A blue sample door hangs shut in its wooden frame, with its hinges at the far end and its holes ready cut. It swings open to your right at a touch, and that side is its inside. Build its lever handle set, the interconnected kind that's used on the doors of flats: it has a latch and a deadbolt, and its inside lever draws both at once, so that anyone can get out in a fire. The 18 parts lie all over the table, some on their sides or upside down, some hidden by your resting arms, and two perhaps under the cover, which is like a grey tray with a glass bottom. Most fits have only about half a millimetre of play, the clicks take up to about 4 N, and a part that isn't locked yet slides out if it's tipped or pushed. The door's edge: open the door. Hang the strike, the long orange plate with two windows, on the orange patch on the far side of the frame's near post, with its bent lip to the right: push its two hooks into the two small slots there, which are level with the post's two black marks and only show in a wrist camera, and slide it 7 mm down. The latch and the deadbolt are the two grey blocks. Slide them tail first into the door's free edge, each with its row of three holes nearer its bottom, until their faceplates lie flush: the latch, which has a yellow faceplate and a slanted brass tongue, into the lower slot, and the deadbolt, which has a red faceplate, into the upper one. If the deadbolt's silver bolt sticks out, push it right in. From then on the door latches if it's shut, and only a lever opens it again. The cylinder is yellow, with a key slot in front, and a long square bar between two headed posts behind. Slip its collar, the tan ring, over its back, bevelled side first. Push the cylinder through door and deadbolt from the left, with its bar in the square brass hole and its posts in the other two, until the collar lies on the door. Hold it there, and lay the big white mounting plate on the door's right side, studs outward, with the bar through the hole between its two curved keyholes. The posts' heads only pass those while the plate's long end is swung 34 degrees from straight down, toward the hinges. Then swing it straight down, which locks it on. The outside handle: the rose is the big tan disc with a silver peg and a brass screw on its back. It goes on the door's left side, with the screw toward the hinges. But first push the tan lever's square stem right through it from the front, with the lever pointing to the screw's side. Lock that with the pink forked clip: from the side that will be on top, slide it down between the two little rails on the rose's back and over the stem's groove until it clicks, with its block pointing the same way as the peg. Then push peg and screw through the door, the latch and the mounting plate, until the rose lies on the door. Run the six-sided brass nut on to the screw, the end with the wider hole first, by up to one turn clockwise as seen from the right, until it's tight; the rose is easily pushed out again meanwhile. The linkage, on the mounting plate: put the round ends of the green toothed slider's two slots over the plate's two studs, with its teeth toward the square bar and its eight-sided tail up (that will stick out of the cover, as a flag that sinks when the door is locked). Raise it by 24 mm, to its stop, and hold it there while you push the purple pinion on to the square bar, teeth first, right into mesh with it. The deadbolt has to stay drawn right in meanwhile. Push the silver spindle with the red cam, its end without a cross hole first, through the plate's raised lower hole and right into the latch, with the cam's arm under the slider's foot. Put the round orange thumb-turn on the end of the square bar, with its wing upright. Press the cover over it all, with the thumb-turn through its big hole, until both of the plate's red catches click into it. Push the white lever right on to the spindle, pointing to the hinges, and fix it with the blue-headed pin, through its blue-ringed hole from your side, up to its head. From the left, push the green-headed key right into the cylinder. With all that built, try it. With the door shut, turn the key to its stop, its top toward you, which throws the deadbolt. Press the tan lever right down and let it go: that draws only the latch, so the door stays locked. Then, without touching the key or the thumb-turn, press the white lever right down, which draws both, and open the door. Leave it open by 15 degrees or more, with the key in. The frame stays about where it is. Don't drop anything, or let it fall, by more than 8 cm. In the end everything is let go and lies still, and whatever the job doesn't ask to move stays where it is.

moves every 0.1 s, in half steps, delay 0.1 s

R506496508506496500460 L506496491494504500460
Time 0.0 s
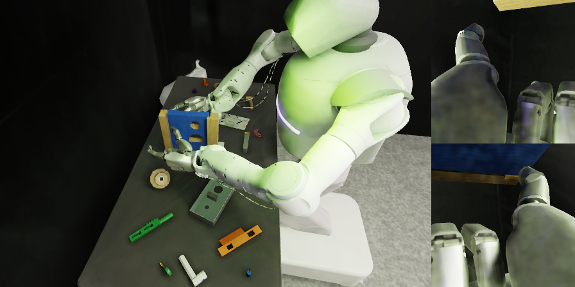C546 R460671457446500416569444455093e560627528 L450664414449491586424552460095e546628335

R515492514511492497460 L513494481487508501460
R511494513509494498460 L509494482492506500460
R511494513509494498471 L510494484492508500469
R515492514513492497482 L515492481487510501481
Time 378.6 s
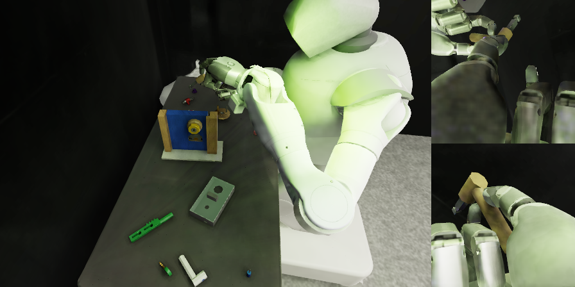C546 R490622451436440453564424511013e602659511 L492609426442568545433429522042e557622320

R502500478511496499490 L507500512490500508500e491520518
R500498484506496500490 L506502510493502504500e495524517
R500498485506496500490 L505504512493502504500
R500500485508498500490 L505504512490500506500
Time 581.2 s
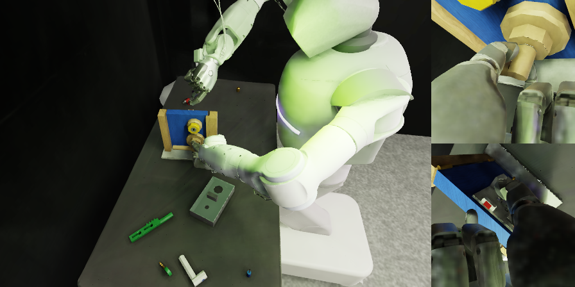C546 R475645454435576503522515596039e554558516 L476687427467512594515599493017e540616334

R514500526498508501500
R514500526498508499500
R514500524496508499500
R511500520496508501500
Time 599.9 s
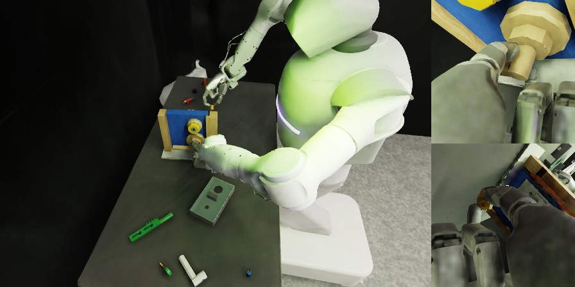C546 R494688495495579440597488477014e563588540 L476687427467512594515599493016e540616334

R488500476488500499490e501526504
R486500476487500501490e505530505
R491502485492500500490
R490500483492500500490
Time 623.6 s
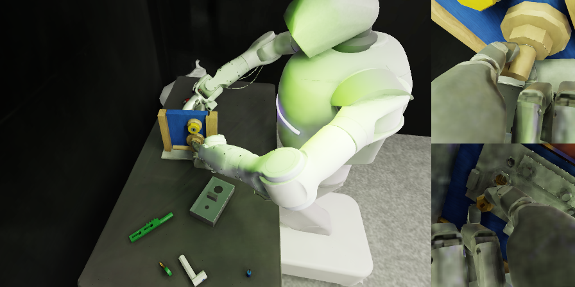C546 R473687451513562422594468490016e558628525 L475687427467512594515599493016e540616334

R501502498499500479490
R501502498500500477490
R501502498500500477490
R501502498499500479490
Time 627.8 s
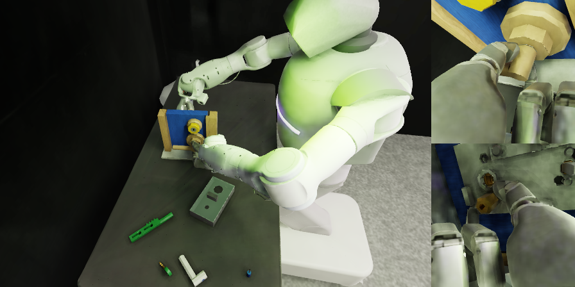C546 R473687450547538421555417493034e544625507 L475687427467512594515599493016e540616334

R498498506502498530500
R498500506503500528500
R499500504501500527500
R501500502501500529500
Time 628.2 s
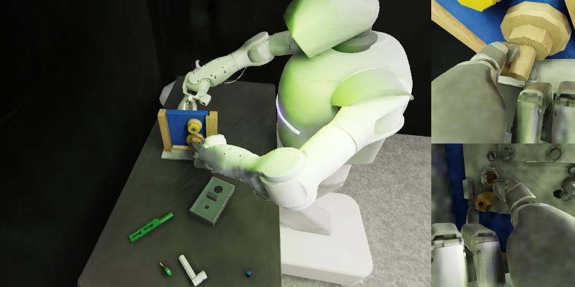C546 R472687451539548421571430492034e548625516 L475687427467512594515599493016e540616334

R499500502502500530500
R499502504503500528500e516492525
R499500502501500529500
R499498504501500529500
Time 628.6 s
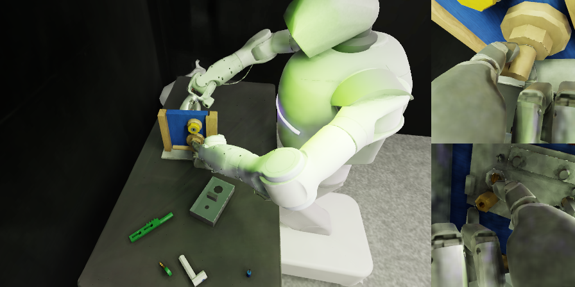C546 R473687451529556422583445492034e552624521 L475687427467512594515599493016e540616334

R501500502502500530500
R499500502502500530500
R499500502501500527500
R500500500501500527500
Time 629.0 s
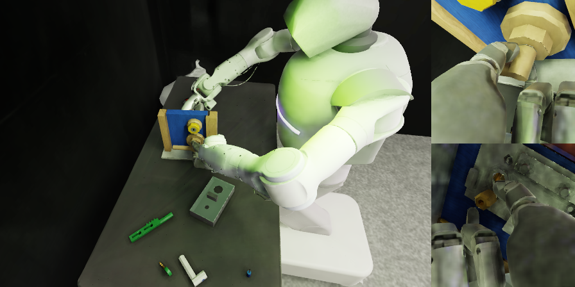C546 R472687451514562423594468491034e556625525 L475687427467512594515599493016e540616334

R500502500501500529500
R502502501501500527500
R502500501502500525500
R499500502501500521500
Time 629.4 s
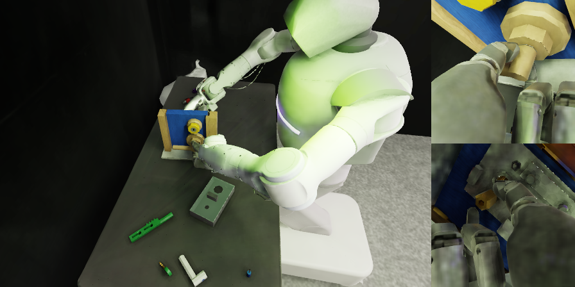C546 R472687451503564423599485491034e558626527 L475687427467512594515599493016e540616334

R499500502500500515500
R500500500500500508500
hold
hold
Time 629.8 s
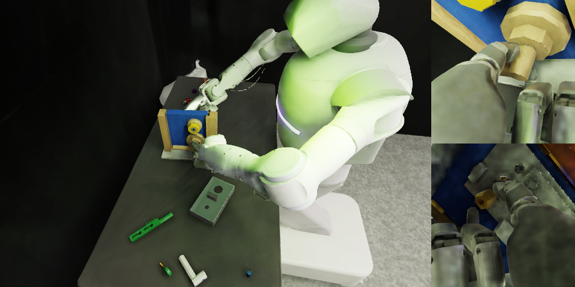C546 R472687451495564424600497491034e559627527 L475687427467512594515599493016e540616334

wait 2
R500502500501500498500
R502504499501502496500
R501504498500502494500
R500502500498502493500
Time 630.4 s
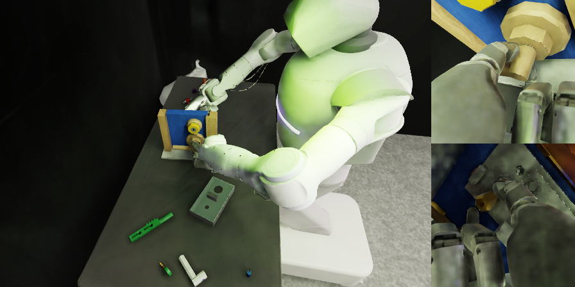C546 R473688451496565424599495491034e559627527 L475687427467512594515599493016e540616334

R500500500499502498464
R500500500500500500464
R500500500500500500488
R500500500500500500488
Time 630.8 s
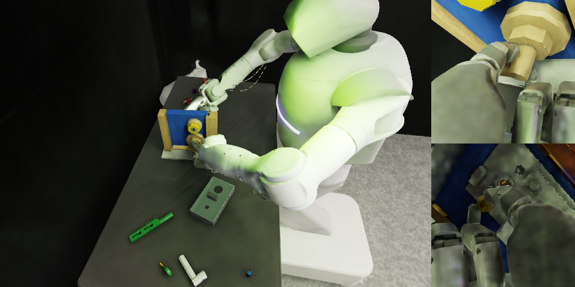C546 R473688451496564423599494490014e559627527 L475687427467512594515599493016e540616334

R500500500500500500488
R501500498500500494490
R501500498499500487490
R501500498499500481490
R501500498500500477490
R501500498500500477490
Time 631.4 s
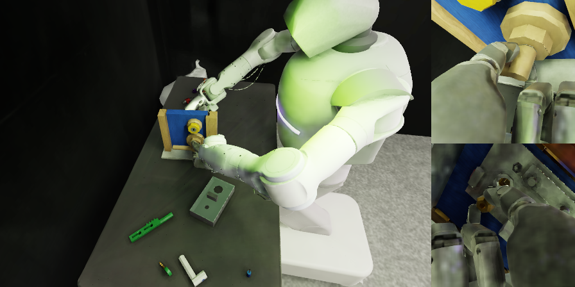C546 R473688451502564423598485490014e558626527 L475687427467512594515599493016e540616334

R501500498497500479490
R501500498497500479490
R501502498500500477490
R501502498500500477490
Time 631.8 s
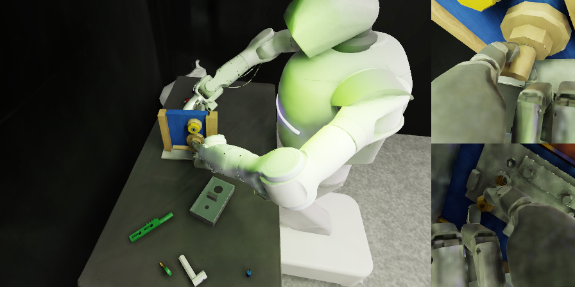C546 R473688451512562422595469490014e556625525 L476687427467512594515599493016e540616334

R501500498500500477490
R501502498500500477490
R501502498500500477490
R501502498500500477490
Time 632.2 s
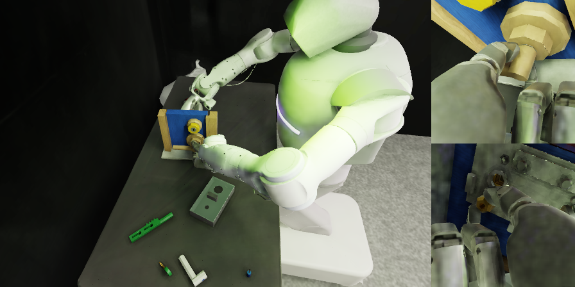C546 R473688451524557422587451491014e553625523 L476687427467512594515599493016e540616334

R501502498499500479490
R501502498499500479490
R501502498500500477490
R501502498500500477490
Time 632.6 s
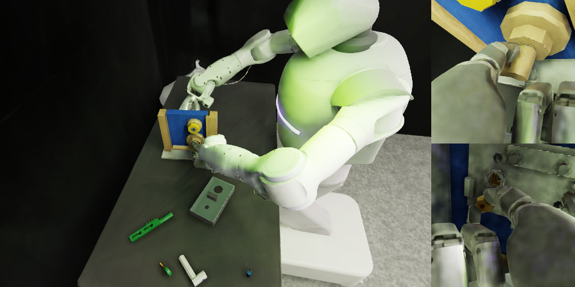C546 R473688451533552421578438491014e550624519 L476687427467512594515599493016e540616334

R501502498500500477490
R501504498500500477490
R501504498500500477490
R501504498500500477490
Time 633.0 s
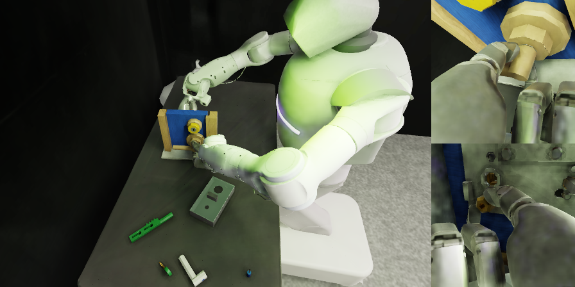C546 R473687451541545420566425492014e547624514 L476687427467512594515599493016e540616334

R501504498499500479490
R502504499499500479490
R502504499500500477490
R501504498501500480490
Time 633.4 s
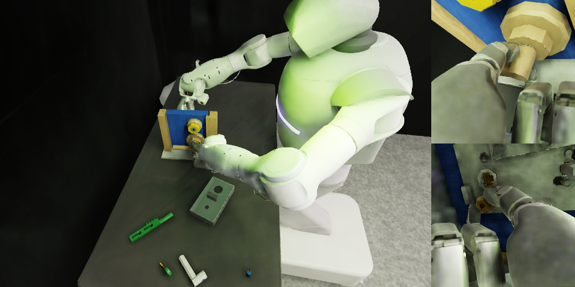C546 R473687451547537420555417493014e544625508 L476687427467512594515599493016e540616334

R501504498502500484490
R501504498502500492490
R501504498
R502504501
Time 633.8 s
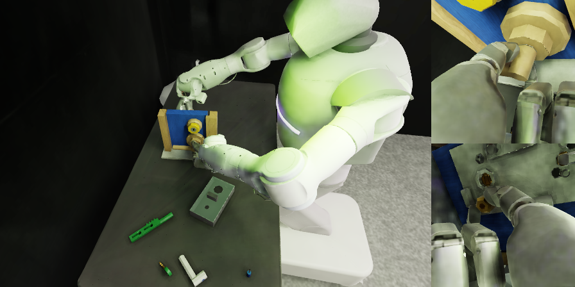C546 R473687451551532420545411493014e541625501 L476687427467512594515599493016e540616334

R502504501
R500504500
R500504500
R502504501
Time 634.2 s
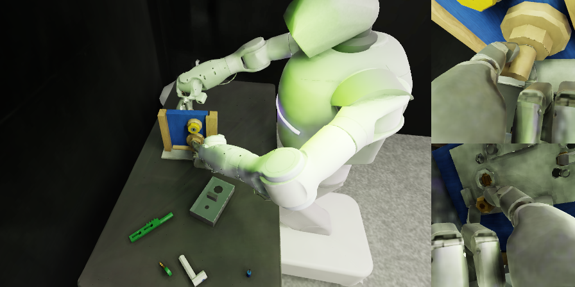C546 R473687451550532420545411493014e541625502 L476687427467512594515599493016e540616334

R502504501
R500504500
R500504500
R502504501
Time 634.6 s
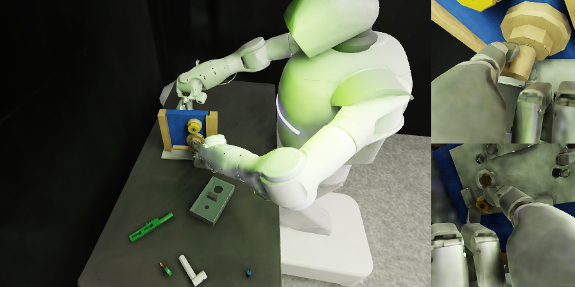C546 R473687451551532420545411493014e541625502 L476687427467512594515599493016e540616334

R502504501
R500504500
R500504500
R502504501
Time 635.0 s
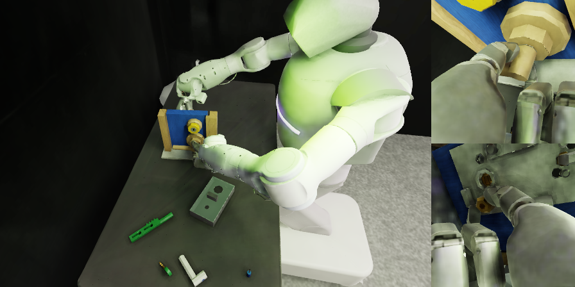C546 R473687451551532420545411493014e541625502 L476687427467512594515599493016e540616334

R502504501
R500504500
R500504500
R502504501
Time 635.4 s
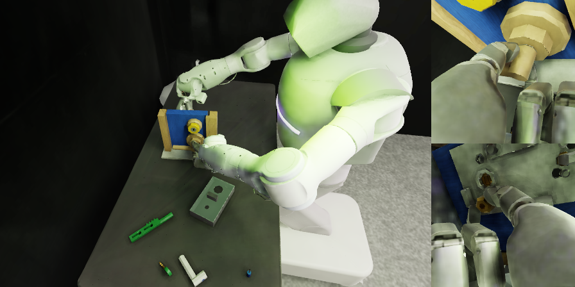C546 R473687451551532420545411493014e541625502 L476687427467512594515599493016e540616334

R502504501
R500504500
R500504500
R500504500
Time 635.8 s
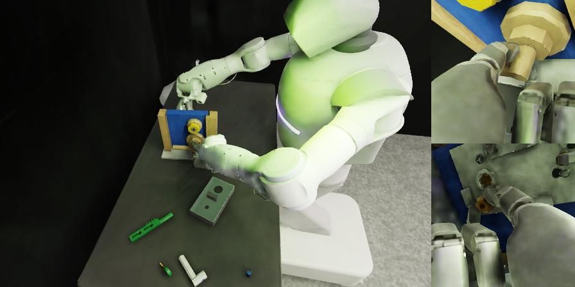C546 R473687451551532420545411493014e541625502 L476687427467512594515599493016e540616334

R502504501
R502504501
R500504500
R500504500
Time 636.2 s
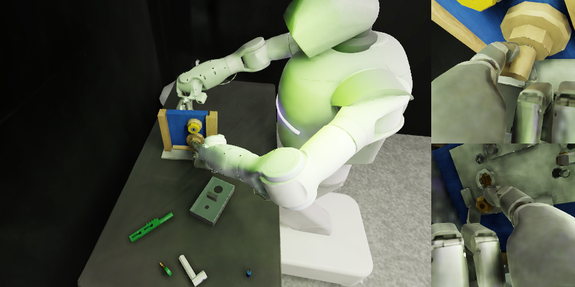C546 R473687451550532420545411493014e541625502 L476687427467512594515599493016e540616334

R500504500
R502504501
R502504501
R500504500
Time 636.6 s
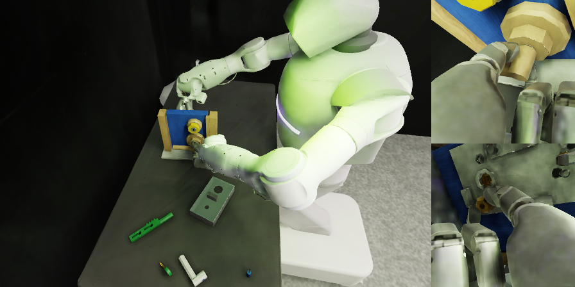C546 R473687451550532420545411493014e541625502 L476687427467512594515599493016e540616334

R500504500
R500504500
R502504501
R502504501
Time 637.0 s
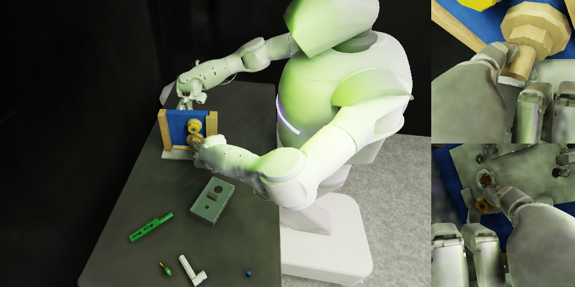C546 R473687451551532420545411493014e541625501 L476687427467512594515599493016e540616334

R500504500
R500504500
R500504500
R502504501
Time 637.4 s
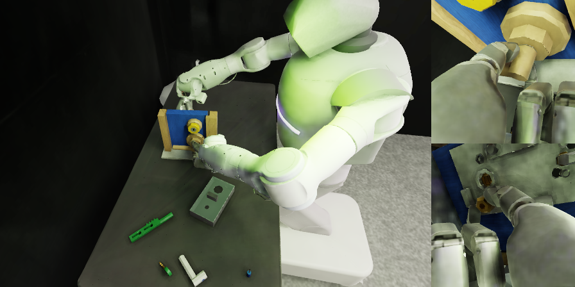C546 R473687451551532420545411493014e541625501 L476687427467512594515599493016e540616334

R502504501
R500504500
R500504500
R500504500
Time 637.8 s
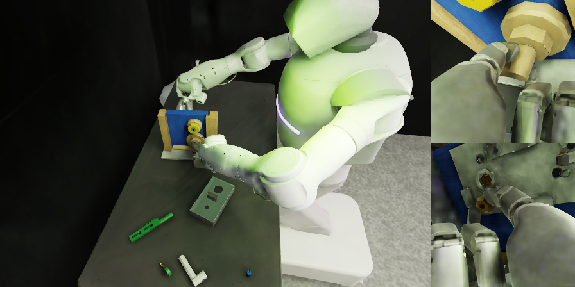C546 R473687451551532420545411493014e541625502 L476687427467512594515599493016e540616334

R502504501
R502504501
R500504500
R500504500
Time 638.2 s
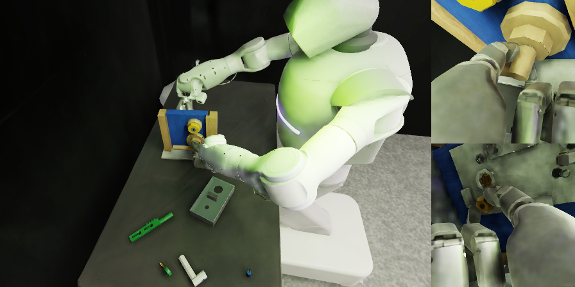C546 R473687451550532420545411493014e541625502 L476687427467512594515599493016e540616334

R500504500
R502504501
R502504501
R500504500
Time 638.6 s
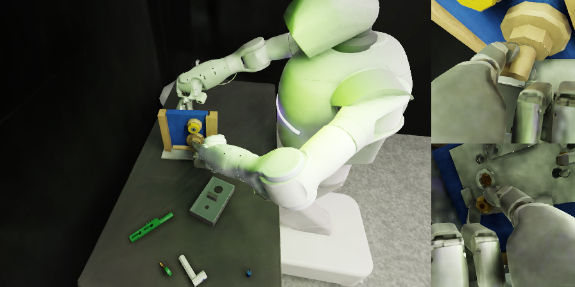C546 R473687451550532420545411493014e541625502 L476687427467512594515599493016e540616334

R500504500
R500504500
R502504501
R502504501
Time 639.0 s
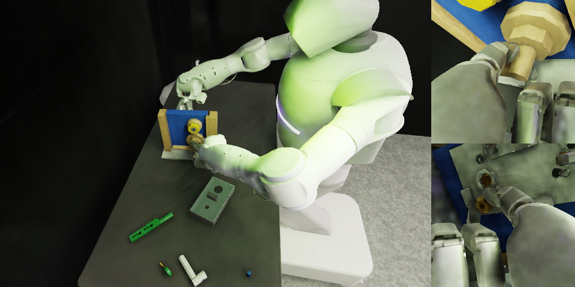C546 R473687451551532420545411493014e541625501 L476687427467512594515599493016e540616334

R500504500
R500504500
R500504500
R502504501
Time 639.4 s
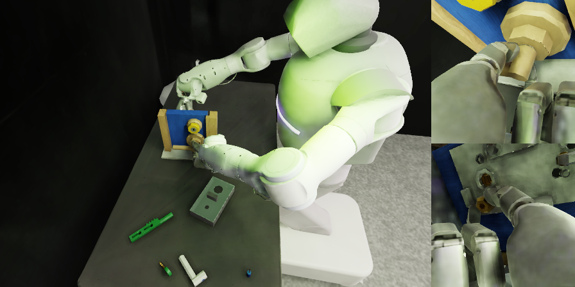C546 R473687451551532420545411493014e541625501 L476687427467512594515599493016e540616334

R502504501
R500504500
R500504500
R500504500
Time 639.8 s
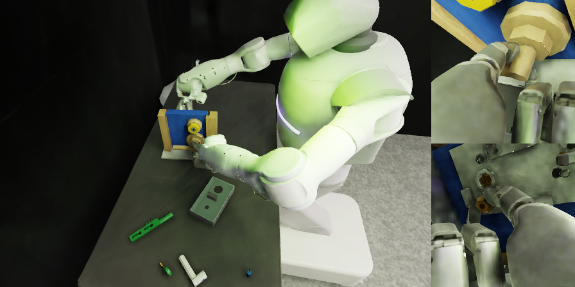C546 R473687451551532420545411493014e541625502 L476687427467512594515599493016e540616334

R502504501
R502504501
R500504500
R500504500
